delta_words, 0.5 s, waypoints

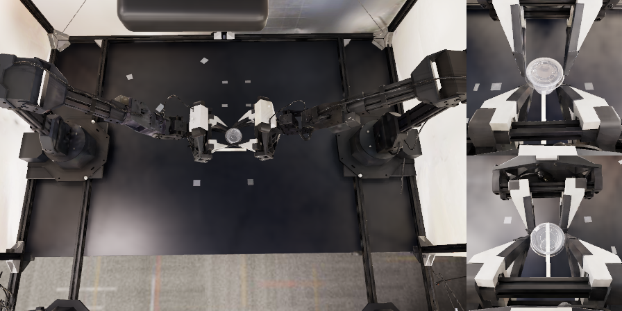R 10 837 314, -85 52 -1, 0 0 100, 44. L -7 864 313, 89 46 1, 2 0 -100, 30. Camera 975, 0 96 29, 100 0 0

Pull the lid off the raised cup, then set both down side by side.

R left 1 up 40 ccw 1 tipleft 4 close 44 L right 0 tipaway 0 close 30
